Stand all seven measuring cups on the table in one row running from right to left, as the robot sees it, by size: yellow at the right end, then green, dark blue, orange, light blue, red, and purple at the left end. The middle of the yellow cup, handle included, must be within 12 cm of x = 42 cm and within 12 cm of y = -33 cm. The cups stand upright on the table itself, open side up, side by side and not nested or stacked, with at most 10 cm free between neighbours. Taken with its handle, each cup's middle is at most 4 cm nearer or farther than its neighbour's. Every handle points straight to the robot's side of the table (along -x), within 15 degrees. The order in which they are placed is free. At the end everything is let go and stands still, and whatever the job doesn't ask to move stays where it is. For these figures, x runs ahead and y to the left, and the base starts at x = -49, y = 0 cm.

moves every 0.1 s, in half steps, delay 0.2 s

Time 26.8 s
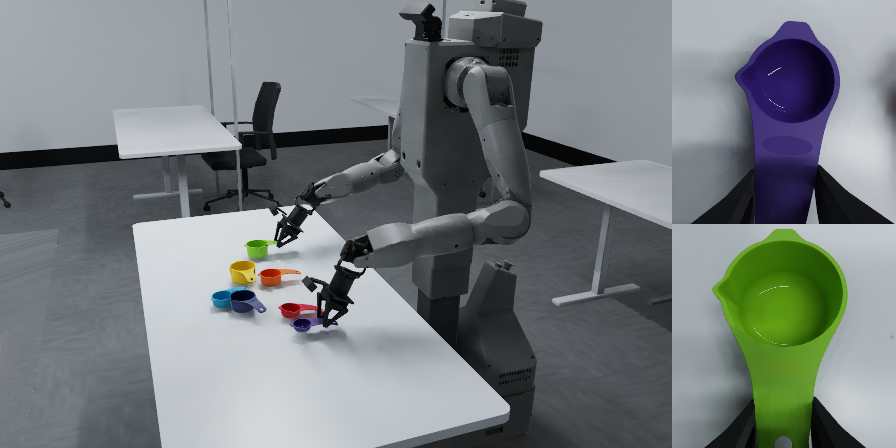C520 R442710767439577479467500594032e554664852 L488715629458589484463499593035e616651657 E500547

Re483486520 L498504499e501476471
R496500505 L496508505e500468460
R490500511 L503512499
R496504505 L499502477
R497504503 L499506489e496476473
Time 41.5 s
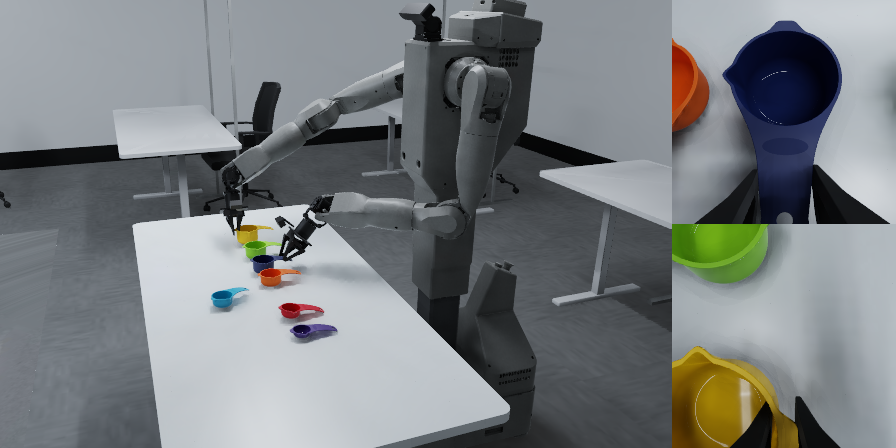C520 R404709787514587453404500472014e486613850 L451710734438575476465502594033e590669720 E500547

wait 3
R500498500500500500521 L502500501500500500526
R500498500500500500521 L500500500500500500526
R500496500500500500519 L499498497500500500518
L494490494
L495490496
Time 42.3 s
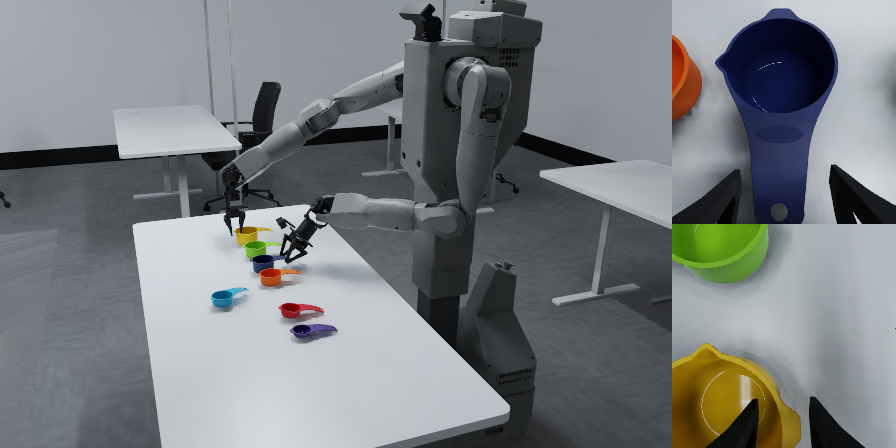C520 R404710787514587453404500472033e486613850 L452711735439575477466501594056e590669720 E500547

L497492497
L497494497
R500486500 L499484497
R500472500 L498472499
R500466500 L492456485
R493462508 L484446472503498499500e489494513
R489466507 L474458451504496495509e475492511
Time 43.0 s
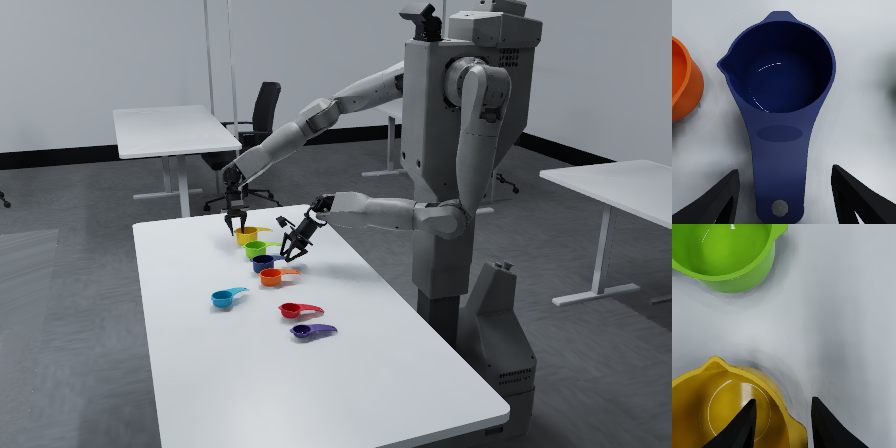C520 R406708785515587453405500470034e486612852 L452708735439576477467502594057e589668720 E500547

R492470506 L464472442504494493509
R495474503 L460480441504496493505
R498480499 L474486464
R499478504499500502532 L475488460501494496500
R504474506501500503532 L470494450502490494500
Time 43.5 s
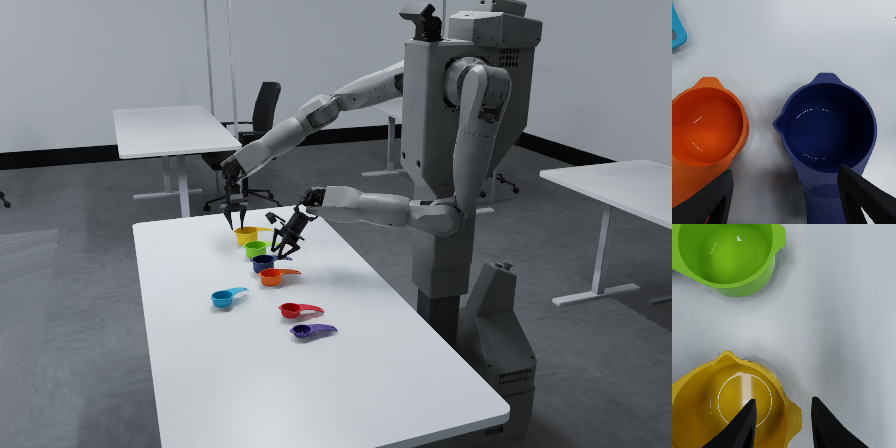C520 R405703786514587453404500471034e486610856 L445701720444579477462501593065e583667720 E500547

R503470509502502501520 L465498438502488492500
R499476510 L473490455501492496500
R506480508 L470486457501490498500
R516484509 L468492450503486497500
R522484511 L464498442503482497500
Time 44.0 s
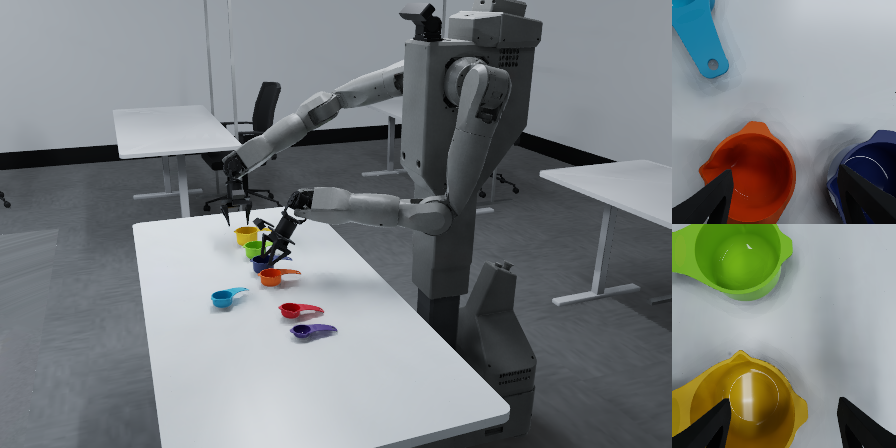C520 R407699787514587453404500471066e487607860 L439701708449582474455501589065e574664719 E500547

R511488512 L476494458501488498500
R518492514e516500528 L471488459500498500500
R529492514e521500538 L469494448500506500500
R542498518 L466500436499490502500
R542508526 L472498424492470504500
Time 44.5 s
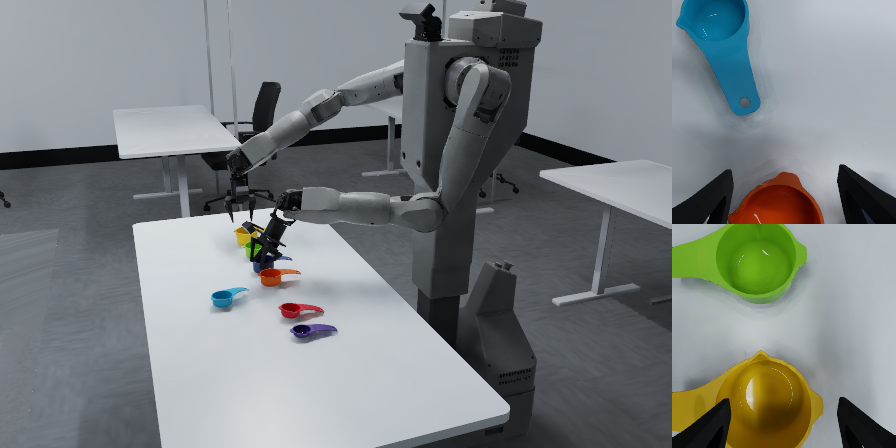C520 R412695787513587452404498471066e489606866 L432701700452584474451498587065e566661718 E500547

R523504520 L481494456494476504500
R515498513 L482496486496486507500e483488501
R514496509 L479498493496486511500e484490503
R517496506 L483502475495484509500
R512500508 L490504473494486504500
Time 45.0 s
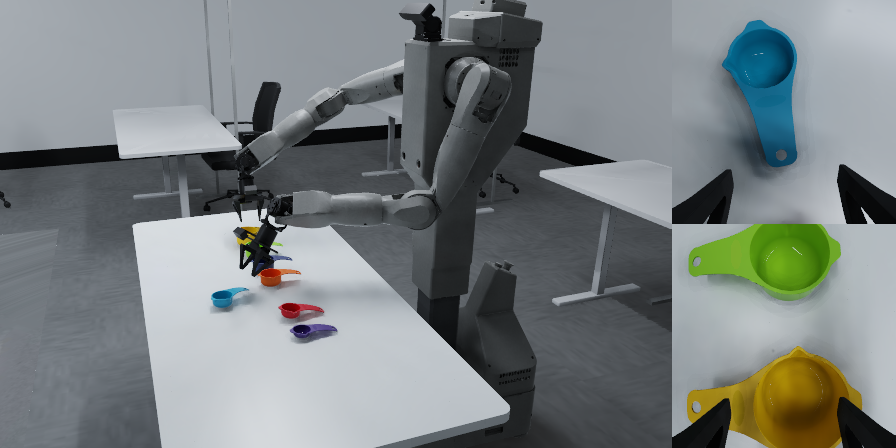C520 R418696790514587453404499471066e493606872 L427702687453580462437500577065e561658715 E500547

R509500511 L489498482495488503500
R508498509 L490500486497490501500
R508498507 L490502492499492502500
R506498506 L492502491499490502500e483488520
R508498507 L494504487500490500500e483488520
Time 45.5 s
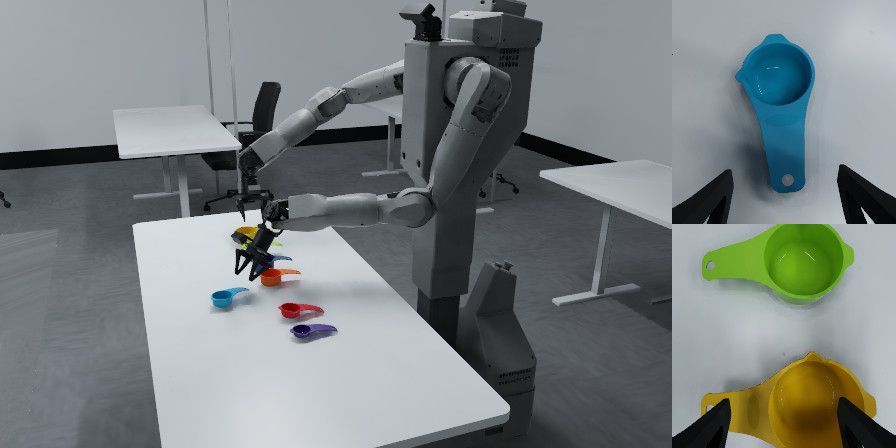C520 R421696791514587453404499471066e494605875 L425704682455577455429500571065e557656716 E500547

R506498506 L493504496500492500500
R504498506 L493498502
R501498504 L496494501
R501498504 L498496499
L501496498
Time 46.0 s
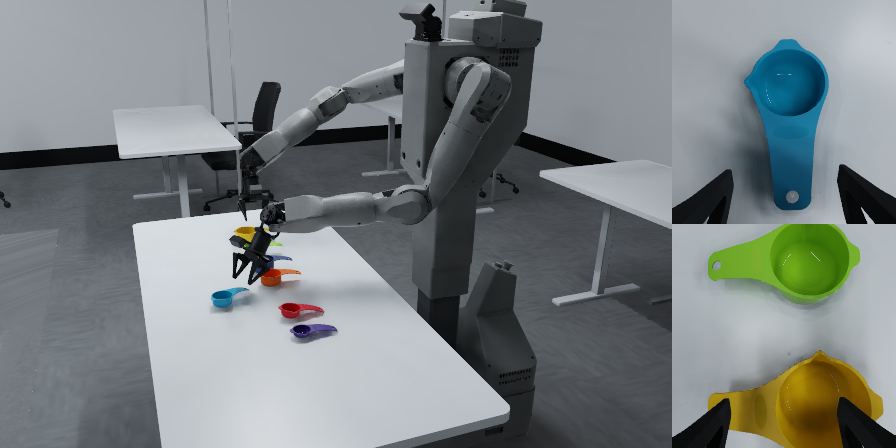C520 R422696791514587453404499471066e495605876 L424706680458577452425500566065e554655718 E500547

R501500504 L500494500
L500496500
hold
L500496500
L498494499
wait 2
L500496500
hold
L490512497500498500500
L482526492500496500500
L483528494
L490522499
L497524501
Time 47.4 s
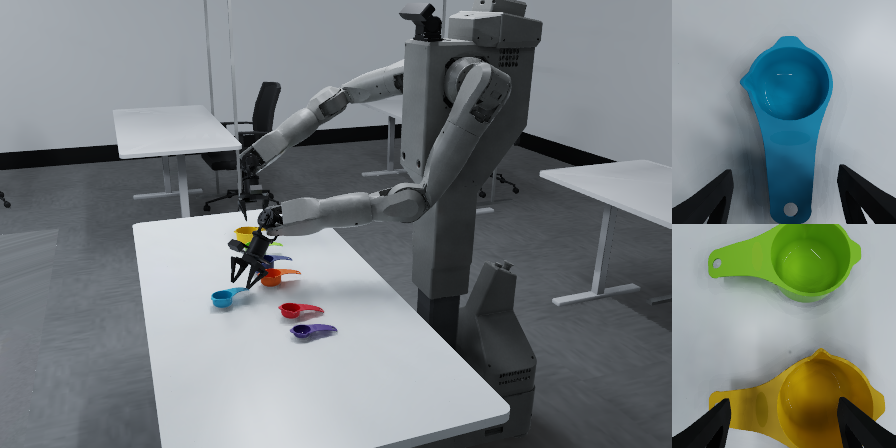C520 R422696792514587453404499471066e495605876 L423710679460577450423501564065e552653718 E500547

L500522500
L502514501501500498460
L500502500500500500460
R500496500 L496494501499500502471
L497496501502500501489
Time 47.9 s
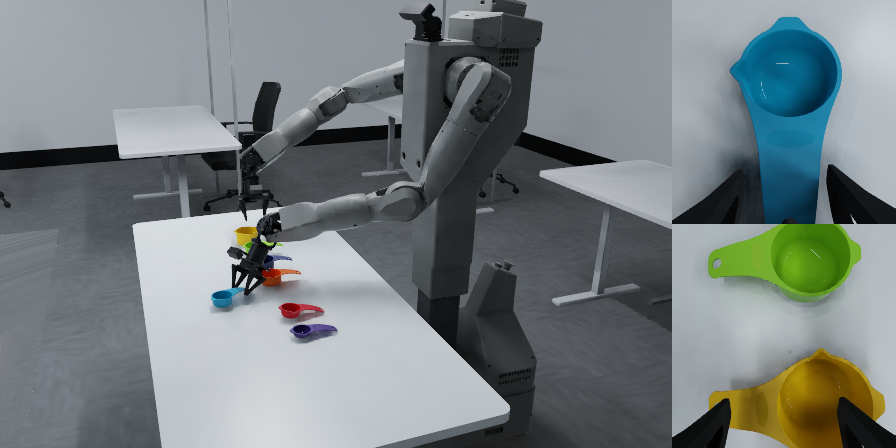C520 R422696792514587453404499471066e495605876 L422715678460577450423501564042e550652718 E500547

L497496501502500501490
L497496501500500500490
L497480501500504500490
L500462500500506500490
L518458497499510502490
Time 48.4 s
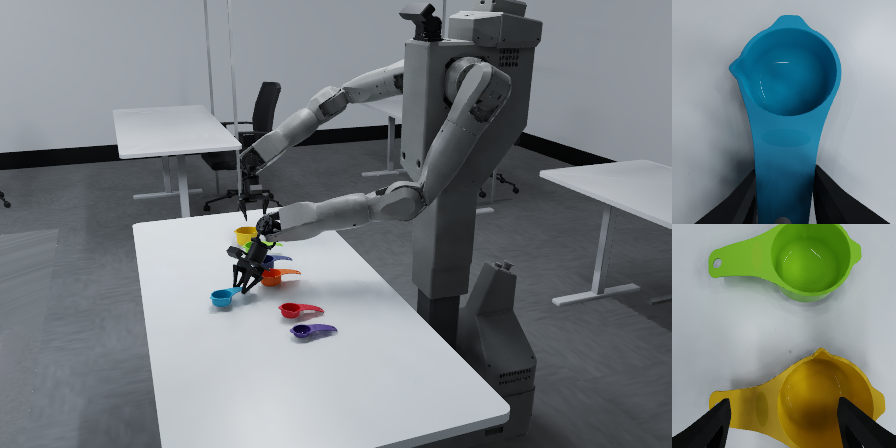C520 R422696792514587453404499471066e495605876 L422714679460577451423501564033e551652718 E500547

L537466497500512500490
L533492494501508498490
L526516492
L513512494
L505502497
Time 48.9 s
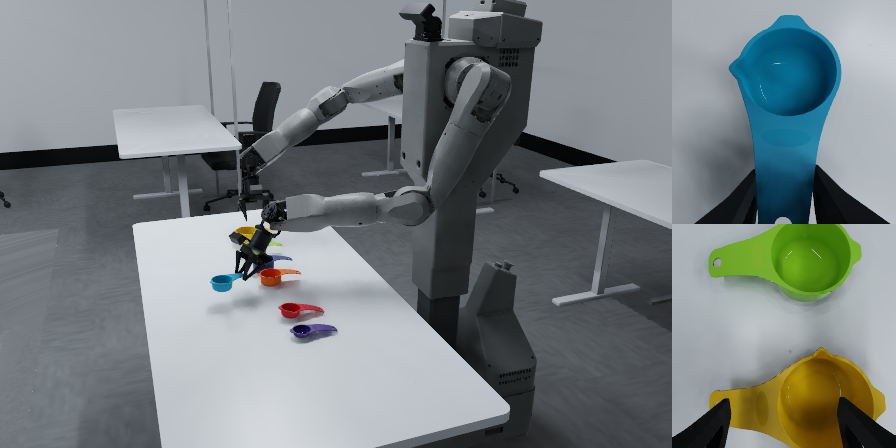C520 R422696792514587453404499471066e495605877 L424705681454576454429500570033e556656717 E500547

hold
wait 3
L525482500500510500490
L552466500498520499490
L574476493496524501490
L587504492496524499490
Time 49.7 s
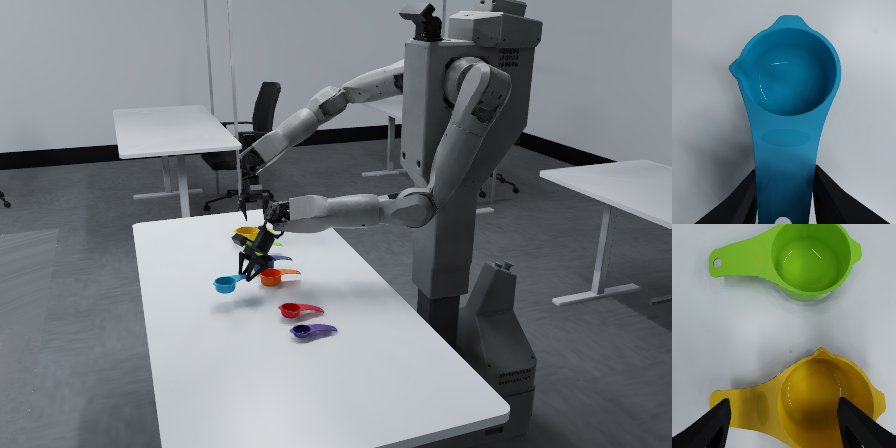C520 R422696792514587453404499471066e495605877 L427703681453577457432499574033e561658716 E500547

L592514494499522497490
L561510493499514497490e567518482
L556502495498512499490
L560496503498516499490
L574494505499520502490
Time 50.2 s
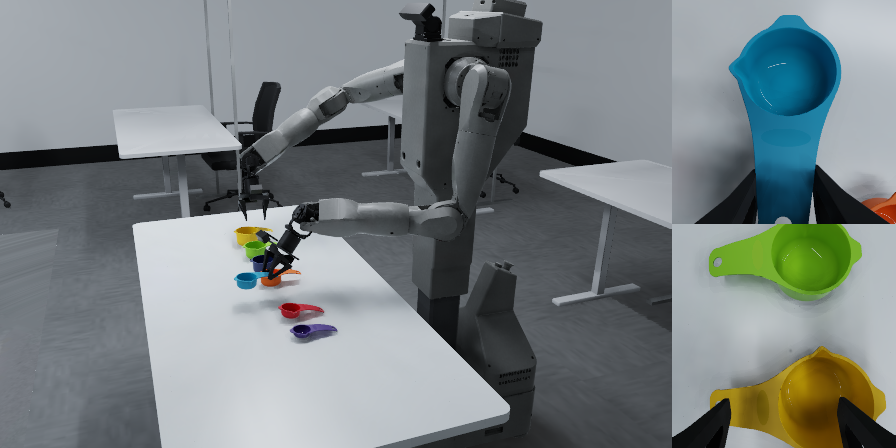C520 R422696792513587453404499471066e495605877 L444702679446576464446502584033e582666707 E500547

L561510493499512497490
L564522485497506497490
L567518495496508499490
L563508502497510501490e572494448
L559526498498508499490e564490445
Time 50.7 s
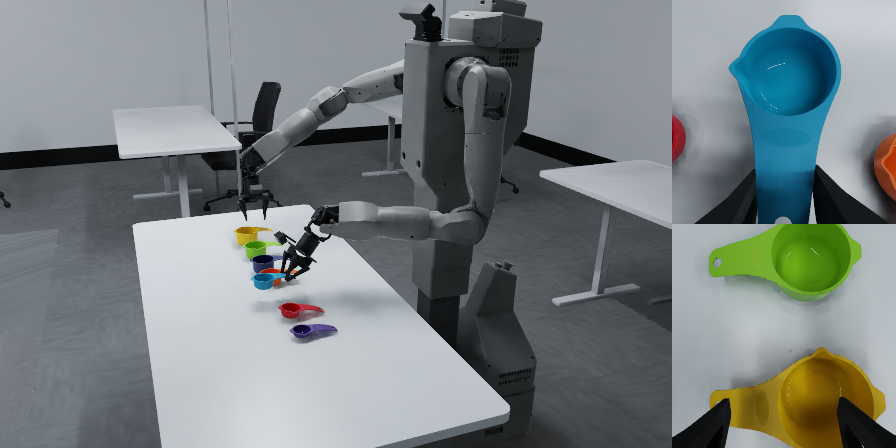C520 R422696792514587453404499471066e495605877 L458703680442576470457502590033e598668700 E500547

L552534490497506497490
L544530483
L527530496498502499490
L515528499e516490471
L509522499e508488469
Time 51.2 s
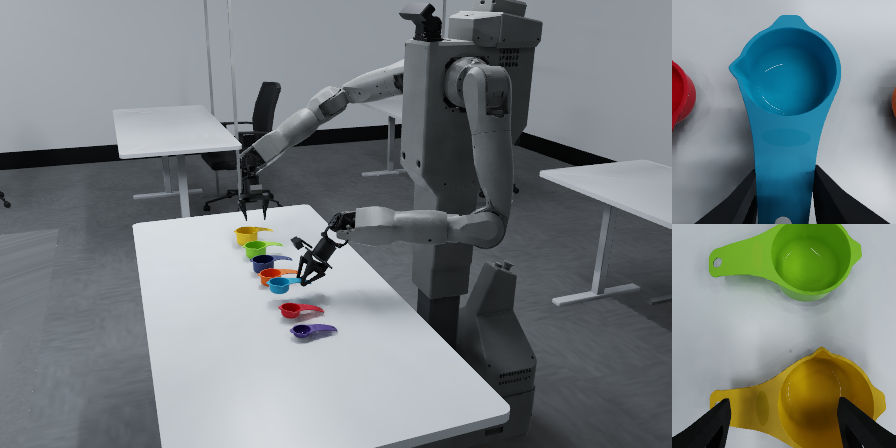C520 R422696792514587453404499471066e495605877 L470708680441576473462503593033e610667692 E500547

L505516497
L502508482
L499508489
L497510495
L499512497e497492482
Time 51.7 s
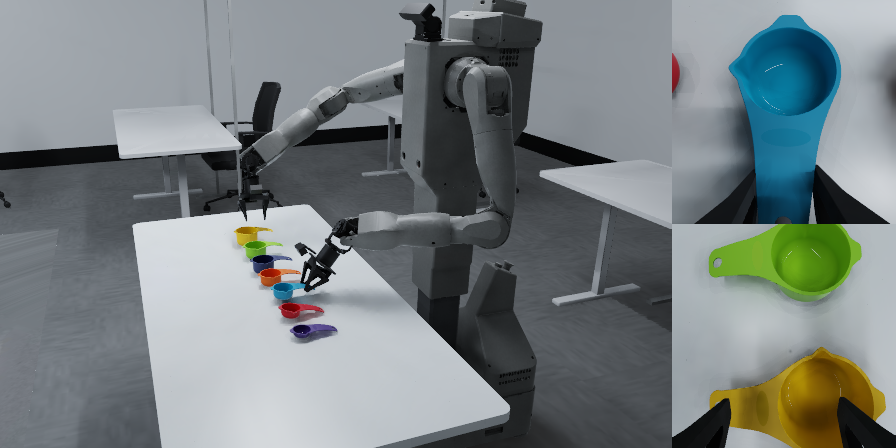C520 R422696792514587453404499471066e495605877 L472713682440576474463502593033e612666688 E500547

L499510497e496492480
L500502494
L502502494
hold
hold
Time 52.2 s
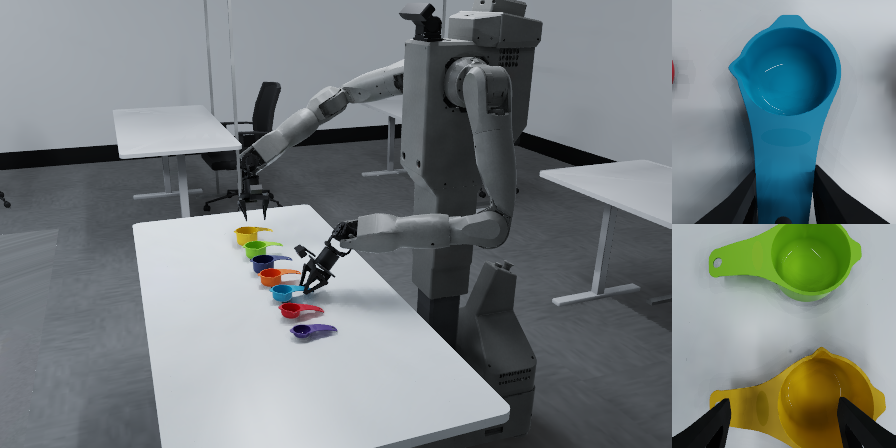C520 R422696792514587453404499471066e495605877 L471715682439575474463502593033e612665686 E500547

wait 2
L501500498498500499526
L501500498498500499526
L501498498500500500518
L500494500
L499494502
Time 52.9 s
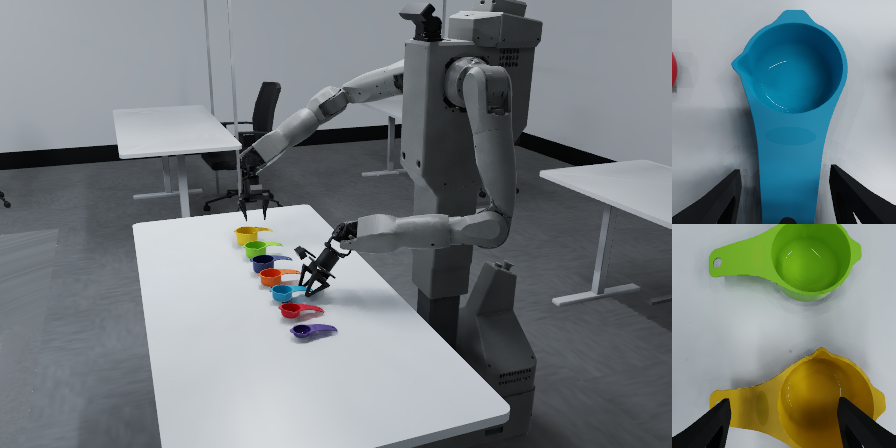C520 R422696792514587453404499471066e495605877 L471716681440575473463503593056e612665686 E500547

L497496501
hold
L499484502
L499474502
L499456502504500501500
L501442498
L514426502501500503509
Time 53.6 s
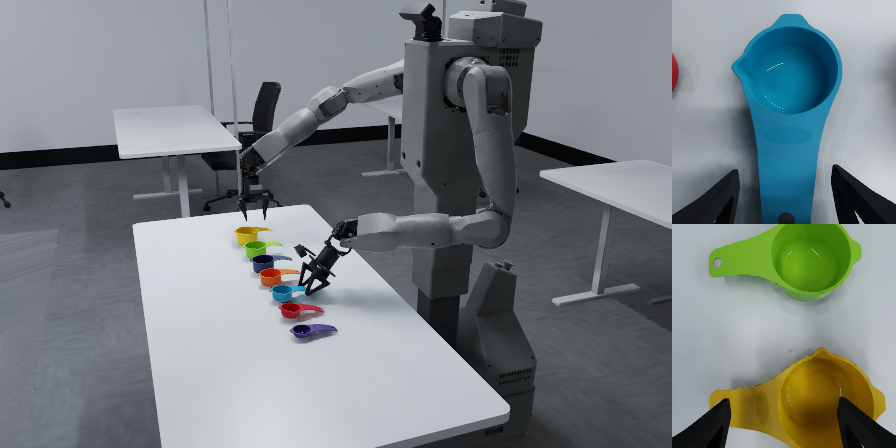C520 R422696792514587453404499471066e495605877 L471712681440576475463502593057e612665685 E500547

L530420512502502501509e528492490
L546448519502502501505e543492491
L549476516
L551494512
L542498512
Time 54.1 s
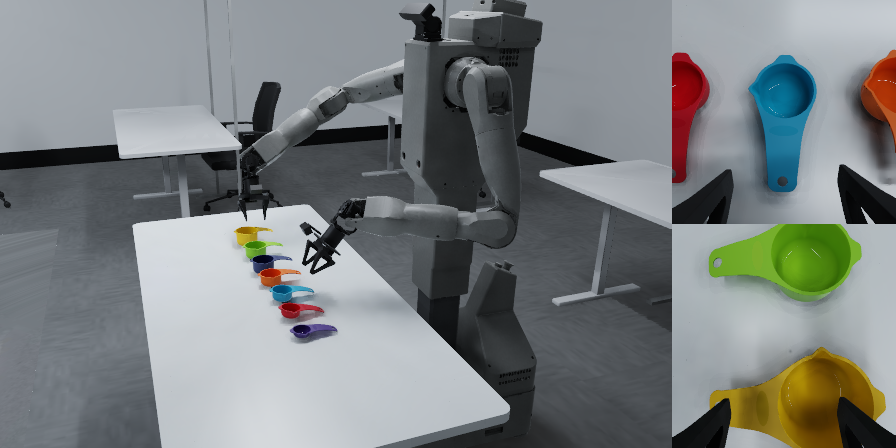C520 R422696792514587453404499471066e495605877 L477696684438575476464500593065e618664684 E500547

L523496506
L516494503
L516494501
L518494502e516490489
L520502504e516490489
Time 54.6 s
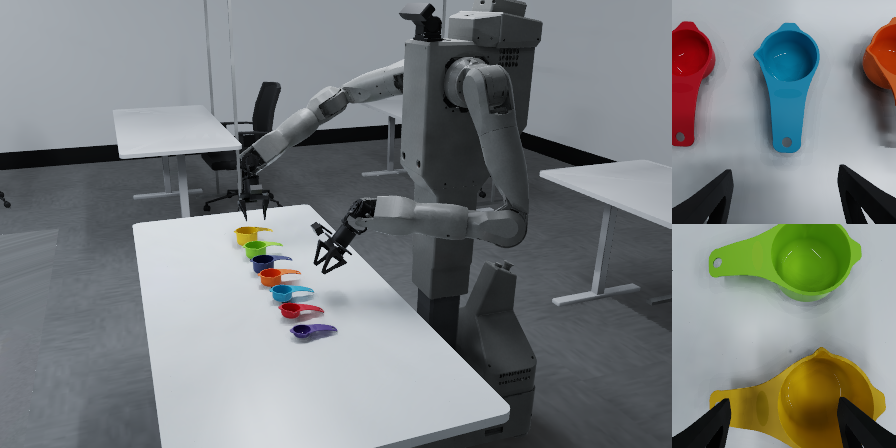C520 R422696792514587453404499471066e495605877 L484698686439576476464500593065e624664685 E500547

L516500501
L515498505
L516498507
L511498504
L506498502
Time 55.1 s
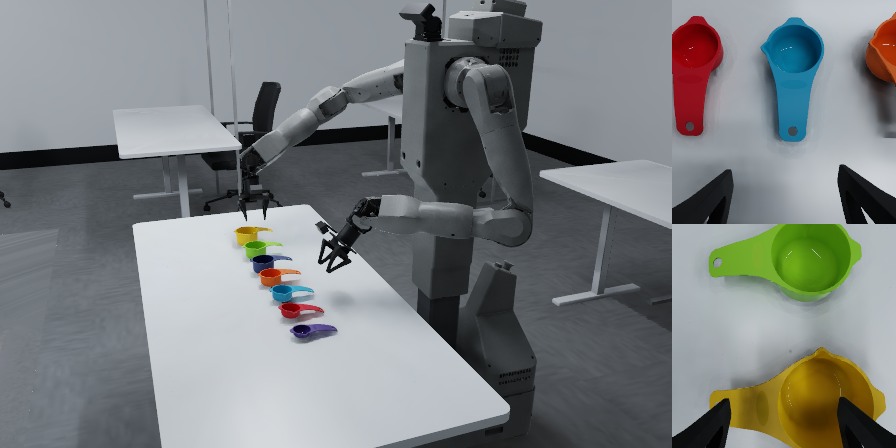C520 R422696792514587453404499471066e495605876 L488697686439575476464501593065e628663683 E500547

hold
hold
hold
hold
hold
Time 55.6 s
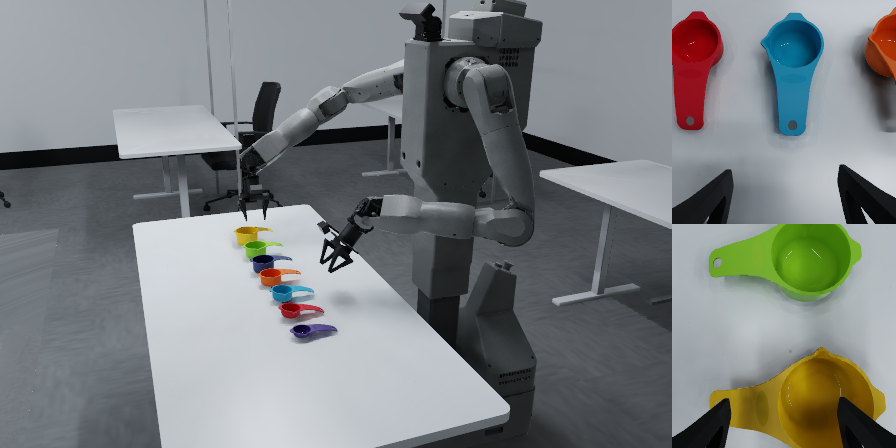C520 R422696792514587453404499471066e495605876 L489697686439576475464501593065e629663683 E500547

hold
hold
hold
hold
hold
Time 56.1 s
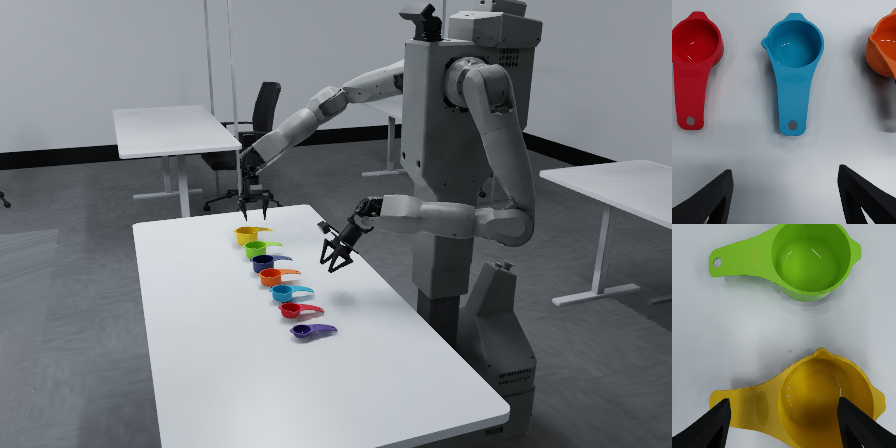C520 R422696792514587453404499471066e495605876 L489697686439575475463501593065e629663683 E500547

hold
hold
hold
hold
hold
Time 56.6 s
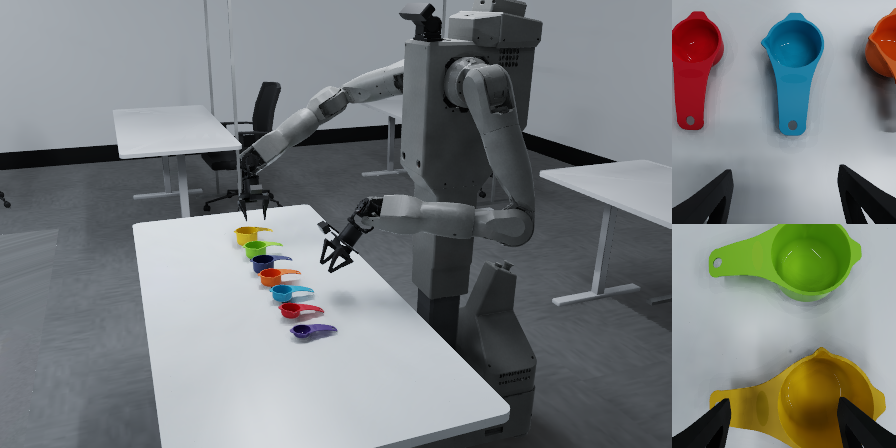C520 R422696792514587453404499471066e495605876 L489697686439575475463501593065e629663683 E500547

done
